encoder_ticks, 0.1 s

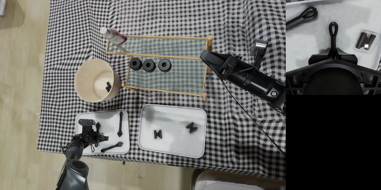R joints 41 161 -115 -27 -43 111, 483 223 367, 51 86 -1, 0 1 100, 9. L joints 69 174 -110 1 19 67, 186 739 18, 10 19 -98, -2 98 19, 11. Camera 296 211 931, 11 31 -95, 8 -95 -30
2517,3876,744,1745,1554,3314,9,2829,4026,797,2058,2260,2813,11

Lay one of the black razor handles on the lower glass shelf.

2519,3877,744,1746,1556,3313,0,2815,3930,906,2064,2249,2799,0
